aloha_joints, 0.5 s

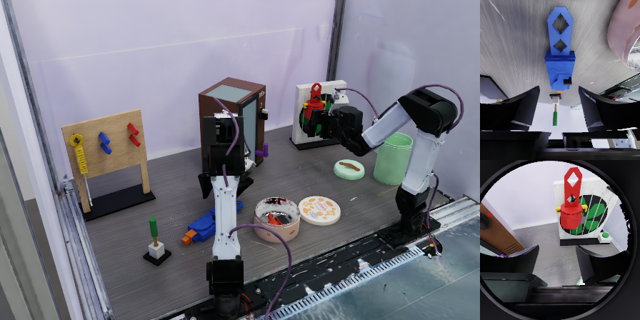R joints 11 88 33 53 21 6, 433 -278 173, 98 -17 -3, -17 -98 -8, 87. L joints -27 111 89 -69 -2 44, 312 184 84, -1 4 -100, -94 -34 -1, 83. Camera -624 606 853, 75 -40 -52, -47 -88 0
[-0.470, 1.936, 1.548, -1.203, -0.038, 0.761, 0.95, 0.198, 1.529, 0.570, 0.918, 0.370, 0.097, 0.99]

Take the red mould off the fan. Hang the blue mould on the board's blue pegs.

[-0.471, 1.939, 1.552, -1.208, -0.029, 0.753, 0.96, 0.043, 1.810, 0.578, 1.332, 0.235, -0.025, 1.00]
